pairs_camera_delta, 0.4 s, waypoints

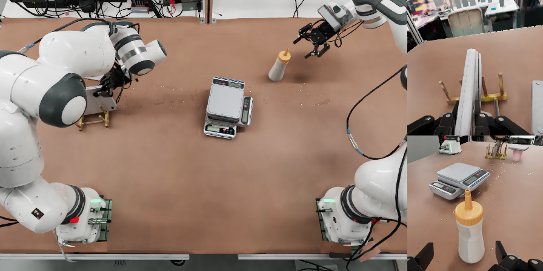R 429 -382 1095, -76 54 36, -44 -84 33, 84. L -455 -185 1031, -85 40 33, -18 -82 54, 21. Camera 1036, 0 -36 -93

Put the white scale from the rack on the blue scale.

R: position x=+0 y=+0 z=+0 rotation rx=+0.1 ry=+0.0 rz=+0.1 grip=-1 | L: position x=-1 y=-20 z=-40 rotation rx=-0.3 ry=-0.1 rz=-0.5 grip=-21
